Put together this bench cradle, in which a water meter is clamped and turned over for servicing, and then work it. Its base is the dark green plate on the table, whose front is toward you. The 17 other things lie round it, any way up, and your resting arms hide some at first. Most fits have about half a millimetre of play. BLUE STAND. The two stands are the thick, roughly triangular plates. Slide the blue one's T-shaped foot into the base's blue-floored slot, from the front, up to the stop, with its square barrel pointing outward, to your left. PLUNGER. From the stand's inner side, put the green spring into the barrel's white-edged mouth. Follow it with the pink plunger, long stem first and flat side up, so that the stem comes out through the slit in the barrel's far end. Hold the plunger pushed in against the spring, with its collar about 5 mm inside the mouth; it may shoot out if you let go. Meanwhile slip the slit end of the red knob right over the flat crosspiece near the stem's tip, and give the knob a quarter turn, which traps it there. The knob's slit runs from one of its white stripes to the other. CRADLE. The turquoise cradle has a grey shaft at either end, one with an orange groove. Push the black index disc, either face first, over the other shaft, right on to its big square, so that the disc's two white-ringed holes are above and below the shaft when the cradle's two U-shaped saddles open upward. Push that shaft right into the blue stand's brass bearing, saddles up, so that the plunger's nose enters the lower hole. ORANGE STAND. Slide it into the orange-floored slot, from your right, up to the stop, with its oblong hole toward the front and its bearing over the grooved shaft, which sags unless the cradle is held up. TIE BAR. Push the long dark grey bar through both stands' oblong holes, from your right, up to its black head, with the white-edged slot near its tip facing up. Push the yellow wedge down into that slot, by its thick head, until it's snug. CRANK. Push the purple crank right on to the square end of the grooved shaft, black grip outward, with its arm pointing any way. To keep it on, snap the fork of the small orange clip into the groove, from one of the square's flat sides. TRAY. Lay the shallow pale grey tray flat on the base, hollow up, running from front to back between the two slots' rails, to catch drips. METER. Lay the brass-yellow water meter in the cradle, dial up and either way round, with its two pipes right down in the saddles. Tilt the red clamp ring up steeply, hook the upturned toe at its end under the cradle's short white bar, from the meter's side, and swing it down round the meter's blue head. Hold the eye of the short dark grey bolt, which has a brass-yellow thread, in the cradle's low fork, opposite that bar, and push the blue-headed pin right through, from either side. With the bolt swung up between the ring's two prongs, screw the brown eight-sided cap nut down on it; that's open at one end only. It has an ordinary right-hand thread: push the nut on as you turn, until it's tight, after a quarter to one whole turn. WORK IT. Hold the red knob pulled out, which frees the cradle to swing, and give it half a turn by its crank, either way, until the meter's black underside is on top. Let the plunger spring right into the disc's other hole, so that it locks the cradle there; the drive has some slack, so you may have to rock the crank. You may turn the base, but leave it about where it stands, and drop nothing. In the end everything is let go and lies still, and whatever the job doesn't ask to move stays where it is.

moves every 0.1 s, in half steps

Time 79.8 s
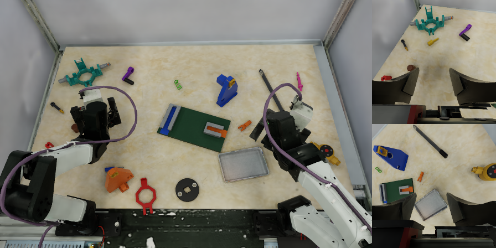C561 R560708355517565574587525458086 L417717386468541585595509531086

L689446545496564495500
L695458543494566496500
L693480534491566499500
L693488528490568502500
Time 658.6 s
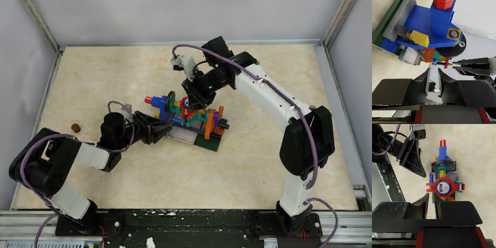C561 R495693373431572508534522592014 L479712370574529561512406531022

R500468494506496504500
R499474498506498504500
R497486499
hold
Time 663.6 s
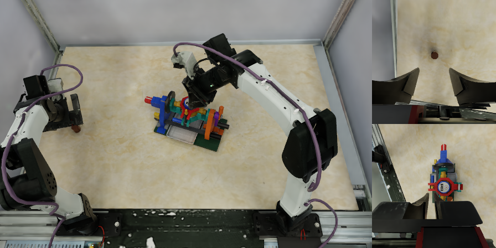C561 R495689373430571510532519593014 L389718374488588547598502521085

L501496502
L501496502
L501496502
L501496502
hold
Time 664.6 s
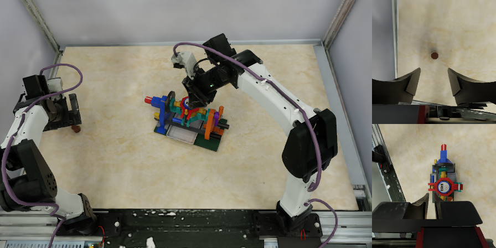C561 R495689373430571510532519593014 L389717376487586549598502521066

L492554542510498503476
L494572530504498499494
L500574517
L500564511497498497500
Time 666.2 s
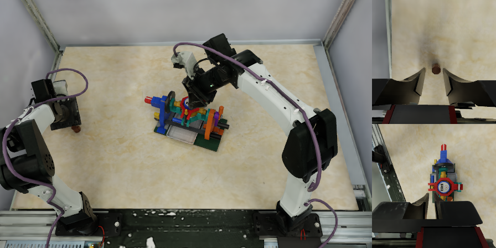C561 R495689373430571510532519593014 L386730382487586550598503522050

L511530489494498496500
L510528487494498496500
L509520490
L506508498
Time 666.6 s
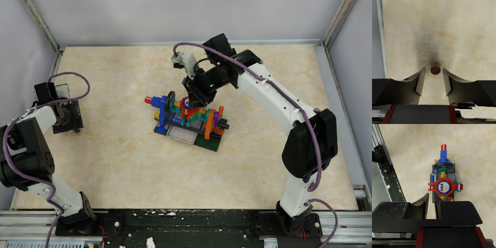C561 R495689373430571510532519593014 L387734380488587547597502523050

hold
hold
hold
hold
hold
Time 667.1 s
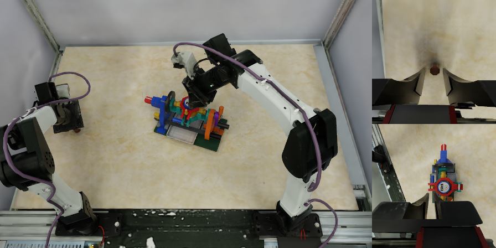C561 R495689373430571510532519593014 L388734381488587547597501523050

L500500500500502500460
L500500500500502500460
L500500500500502500460
L500500500500502500475
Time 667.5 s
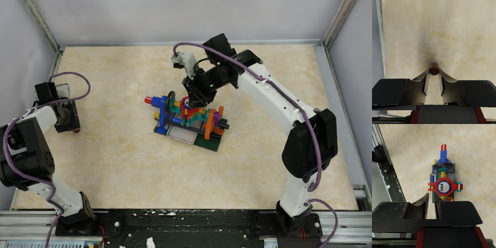C561 R495689373430571510532519593014 L388734381488587547597501523025

L500500500500502500475
L500498500500500500475
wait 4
R506492504512496498500
R509486507523492493500
R508486510531490492500
R506486510537488490500
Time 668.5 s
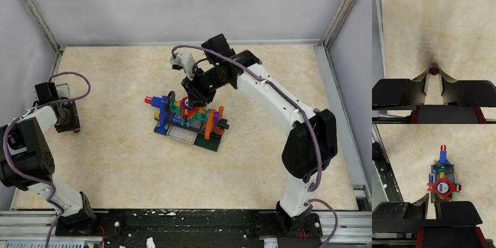C561 R495689374431571511530514595014 L388734381488587547597501523025

R505488509538490492500
R508494505535490491500
R508502505533492491500
R509504507532492490500
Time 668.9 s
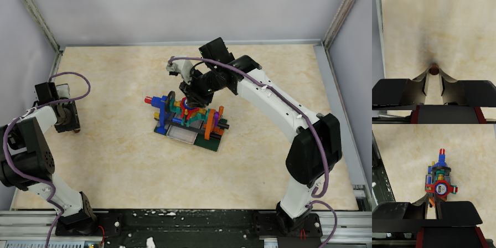C561 R494688373432571517525500597014 L388734381488587547597501523025

R510504509532494490500
R508500510533494491500
R508500510531494492500
R508498510531494492500
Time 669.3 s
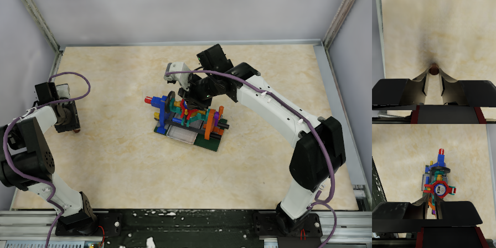C561 R494690373433571522521489597014 L388734381488587547597501523025

R508498510531494492500
R507500508531494492500
R507500508531496492500
R507498508531496492500
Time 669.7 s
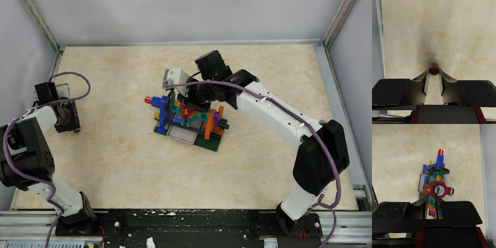C561 R493691373434571527517479596014 L388734381488587547597501523025

R506498510531496492500
R506498510531496492500
R508498510531496492500
R508498510531496490500
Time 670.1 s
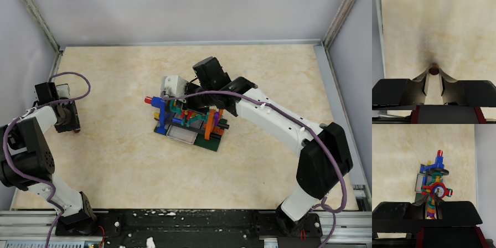C561 R493693373436570532513469594014 L388734381488587547597501523025

R508498510529496493500
R506496510529498493500
R508498510529498493500
R508496510529498493500
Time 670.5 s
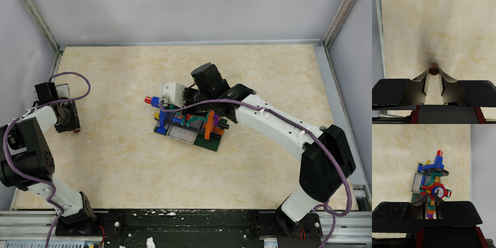C561 R492694373437568536509460591014 L388734381488587547597501523025

R508496510529498493500
R508494510529498493500
R508494510529500493500
R508496510529500493500
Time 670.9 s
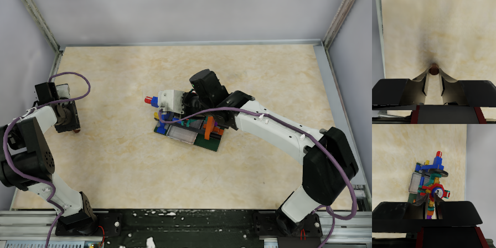C561 R491695373437566541505451587014 L388734381488587547597501523025

R510498509529500493500
R510496509528500494500
R510494509528500494500
R509494507526500494500
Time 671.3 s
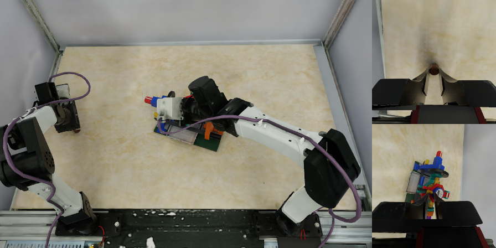C561 R491696372438564545502444583014 L388734381488587547597501523025

R509494507524500495500
R509494507522502496500
R510494509519502495500
R510494509519502495500
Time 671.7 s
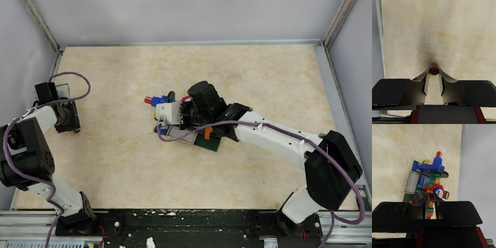C561 R491697371439563548500439580014 L388734381488587547597501523025

R510494509520502497500
R510496509522502496500
R509496507522502496500
R509496507520502497500
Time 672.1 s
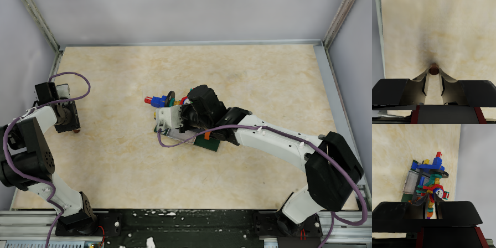C561 R491697371439561550498435576014 L388734381488587547597501523025

R510496509520502497495
R510496509520502497495
R508496510519502495500
R508496510520504497500
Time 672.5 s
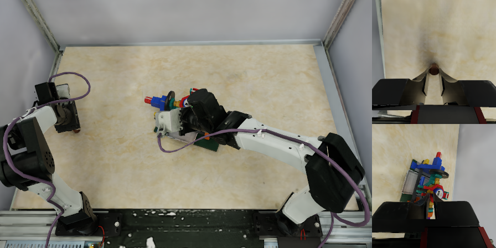C561 R491698371439560552496432573010 L388734381488587547597501523025

R508496510520504497500
R508498510520502497500
R508498510519502495500
R508500510519502495500
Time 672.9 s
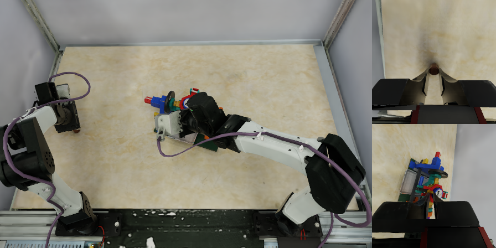C561 R490698370440558555495428569010 L388734381488587547597501523025

R507500508519502495500
R509502507519502495500
R509502507518502495500
R509504507518502495500
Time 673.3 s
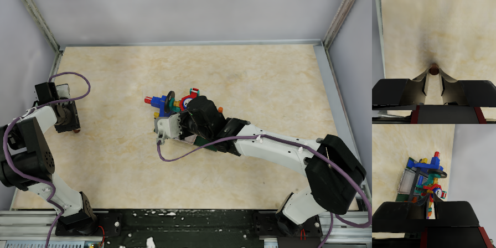C561 R491698370440555558494425565010 L388734381488587547597501523025

R507504508518502495500
R508506505518502495500
R508506505515502494500
R508508505515502494500
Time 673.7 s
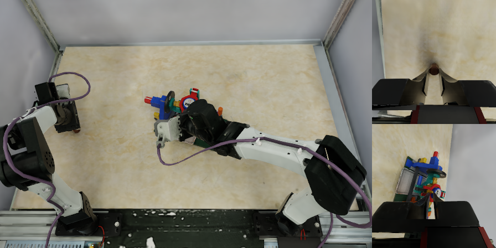C561 R490698370441553561493421561010 L388734381488587547597501523025

R508508505515502494500
R508510503515502494500
R508510503515502494500
R507512502513502495500
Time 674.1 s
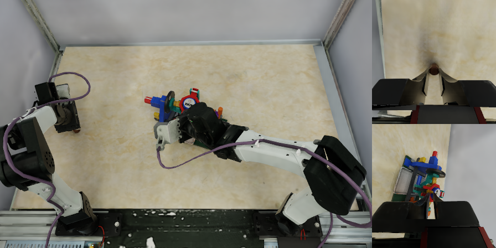C561 R490698370442551564492419557010 L388734381488587547597501523026

R507512502513500495500
R507514502513500495500
R507516502512500493500
R506516500512500493500
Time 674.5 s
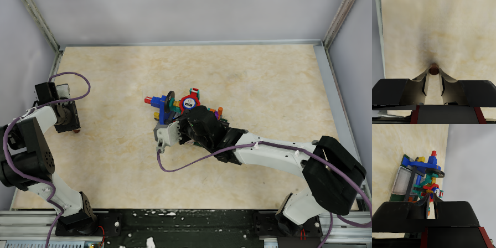C561 R490698370442548566491416553010 L388734381488587547597501523026

R506518500510500494500
R506518500510500494500
R506518498510500492500
R506520498510500492500
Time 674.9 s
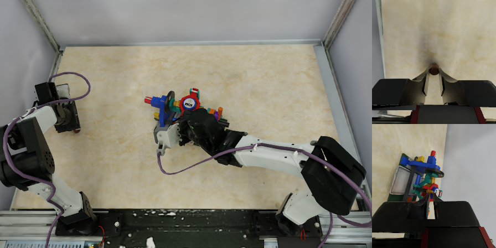C561 R491698370442546568490414550010 L388734381488587547597501523026

R506520498510500492500
R506522498510500492500
R505522496510502492500
R505524496510502492500
